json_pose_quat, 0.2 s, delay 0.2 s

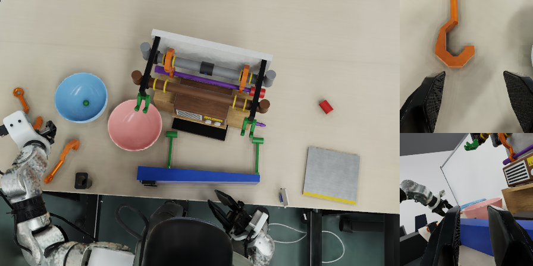R 156 -27 79, 53 72 44, 85 -42 -31, 25. L 273 421 41, 61 35 -71, 58 -81 10, 56. Camera 77 -5 940, 26 3 -97, 13 -99 0
{"right": {"position": [0.156, -0.027, 0.079], "rotation": [0.515, -0.505, -0.152, -0.676], "gripper": 0.025}, "left": {"position": [0.273, 0.421, 0.041], "rotation": [0.070, -0.874, -0.300, -0.376], "gripper": 0.056}}

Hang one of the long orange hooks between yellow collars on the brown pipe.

{"right": {"position": [0.157, -0.027, 0.080], "rotation": [0.515, -0.503, -0.144, -0.679], "gripper": 0.024}, "left": {"position": [0.269, 0.439, 0.041], "rotation": [0.121, -0.873, -0.300, -0.364]}}
